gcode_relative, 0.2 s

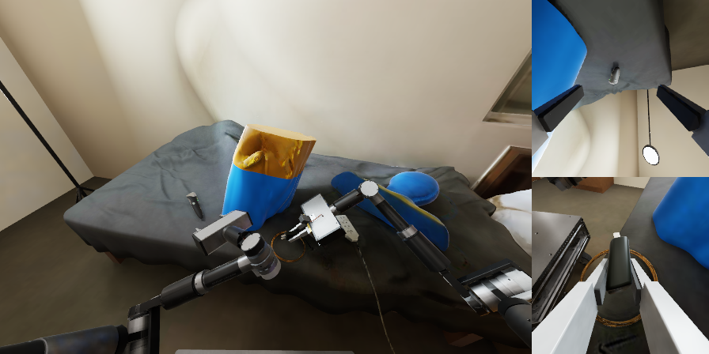R 529 -89 57, -14 77 -62, 98 17 0, 18. L 553 192 90, 63 56 -53, -67 74 -1, 82. Base. Camera 139 1 588, 81 0 -58, 1 -100 1

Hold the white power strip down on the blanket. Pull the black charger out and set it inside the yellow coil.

T1 G91 G1 X2.4 Y-2.5 Z-12.4 A-0.2 B0.0 C-0.2 S0.0
T2 G91 G1 X0.0 Y0.0 Z0.0 A0.0 B0.0 C0.0 S82.0
